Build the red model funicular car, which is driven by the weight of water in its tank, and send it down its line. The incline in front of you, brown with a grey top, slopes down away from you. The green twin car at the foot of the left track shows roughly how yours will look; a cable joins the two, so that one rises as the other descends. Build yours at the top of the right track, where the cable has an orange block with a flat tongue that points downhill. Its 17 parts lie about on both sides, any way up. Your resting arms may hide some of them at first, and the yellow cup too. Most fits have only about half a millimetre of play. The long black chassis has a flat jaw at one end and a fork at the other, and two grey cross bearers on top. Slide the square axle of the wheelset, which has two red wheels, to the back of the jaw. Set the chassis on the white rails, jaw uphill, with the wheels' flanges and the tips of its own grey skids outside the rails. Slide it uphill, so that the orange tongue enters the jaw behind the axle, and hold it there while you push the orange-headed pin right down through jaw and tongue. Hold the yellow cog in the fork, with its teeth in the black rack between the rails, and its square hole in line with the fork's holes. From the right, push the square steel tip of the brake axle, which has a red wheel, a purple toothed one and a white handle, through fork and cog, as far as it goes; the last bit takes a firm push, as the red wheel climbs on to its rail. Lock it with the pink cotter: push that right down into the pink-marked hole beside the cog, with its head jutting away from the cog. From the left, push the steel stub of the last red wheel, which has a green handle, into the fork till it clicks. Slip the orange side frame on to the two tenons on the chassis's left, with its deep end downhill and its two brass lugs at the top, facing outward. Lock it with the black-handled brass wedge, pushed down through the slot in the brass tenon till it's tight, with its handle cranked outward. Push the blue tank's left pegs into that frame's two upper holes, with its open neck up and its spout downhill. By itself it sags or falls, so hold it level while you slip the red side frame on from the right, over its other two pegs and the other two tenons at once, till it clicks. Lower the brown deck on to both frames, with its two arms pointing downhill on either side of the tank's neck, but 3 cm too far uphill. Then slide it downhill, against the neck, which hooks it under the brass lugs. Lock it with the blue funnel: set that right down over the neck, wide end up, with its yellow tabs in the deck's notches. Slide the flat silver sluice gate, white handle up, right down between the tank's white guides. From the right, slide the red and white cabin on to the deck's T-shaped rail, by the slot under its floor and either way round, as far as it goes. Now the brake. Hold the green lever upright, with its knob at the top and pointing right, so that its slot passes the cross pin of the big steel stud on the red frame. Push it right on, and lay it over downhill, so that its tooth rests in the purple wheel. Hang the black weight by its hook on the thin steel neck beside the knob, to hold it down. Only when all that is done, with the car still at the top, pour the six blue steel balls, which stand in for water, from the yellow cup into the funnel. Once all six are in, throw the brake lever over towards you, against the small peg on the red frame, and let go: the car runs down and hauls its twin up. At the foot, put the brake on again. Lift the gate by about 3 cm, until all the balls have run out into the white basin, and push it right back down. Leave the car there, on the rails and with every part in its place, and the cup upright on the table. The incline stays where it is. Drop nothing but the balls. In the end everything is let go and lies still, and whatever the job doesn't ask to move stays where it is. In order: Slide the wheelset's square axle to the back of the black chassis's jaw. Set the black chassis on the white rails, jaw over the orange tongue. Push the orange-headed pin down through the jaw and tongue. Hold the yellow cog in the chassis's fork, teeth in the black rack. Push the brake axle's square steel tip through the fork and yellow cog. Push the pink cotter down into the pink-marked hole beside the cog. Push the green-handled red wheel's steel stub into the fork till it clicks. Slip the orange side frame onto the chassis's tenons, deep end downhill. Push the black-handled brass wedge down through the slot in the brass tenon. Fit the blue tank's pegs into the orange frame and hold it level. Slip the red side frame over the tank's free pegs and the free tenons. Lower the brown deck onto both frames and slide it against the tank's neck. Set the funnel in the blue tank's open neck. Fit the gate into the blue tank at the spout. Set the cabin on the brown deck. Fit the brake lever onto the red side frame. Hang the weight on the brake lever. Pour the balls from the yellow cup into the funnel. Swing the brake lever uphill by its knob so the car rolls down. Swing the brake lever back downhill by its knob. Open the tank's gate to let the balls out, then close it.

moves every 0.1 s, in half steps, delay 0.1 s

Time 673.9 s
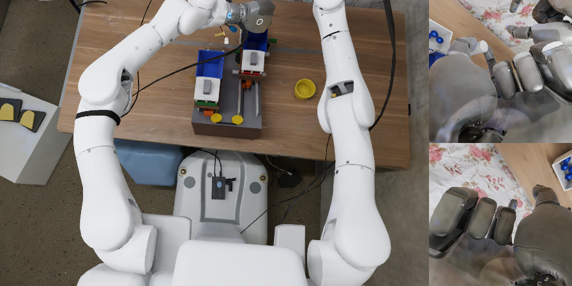C578 R556694419527596511496512401032e572645292 L536696398517549586599489487014e438642303

L500508496
L500506496
L500506496
L500506496
L500506496
L500504496
L500504496
L500504498
L500504498
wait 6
